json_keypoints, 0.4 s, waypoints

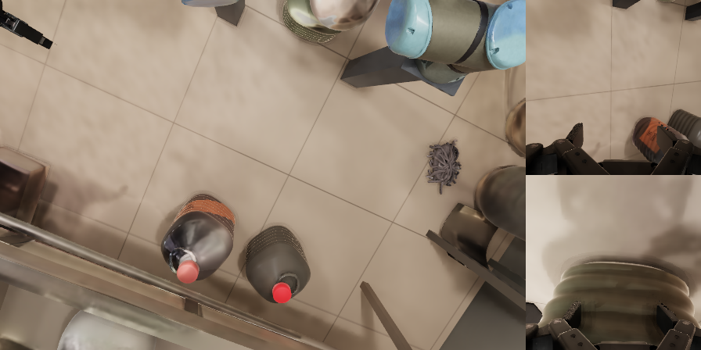R 310 -8 102, -66 7 -74, 5 -99 -13, 88. L -402 621 637, -18 -41 -89, 1 -91 42, 87. Camera -314 85 1531, -18 -14 -97, 43 -90 5
{"right": {"points": [390.0, -16.1, 191.2, 307.8, 45.3, 108.9, 312.7, -61.3, 94.9]}, "left": {"points": [-380.4, 670.2, 744.4, -401.4, 572.4, 659.3, -402.1, 669.8, 614.9]}}

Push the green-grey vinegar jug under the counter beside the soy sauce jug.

{"right": {"points": [378.6, -13.2, 195.2, 296.7, 48.0, 112.4, 301.9, -58.6, 98.5]}, "left": {"points": [-380.1, 670.4, 744.8, -401.2, 572.6, 659.6, -401.9, 669.9, 615.2]}}
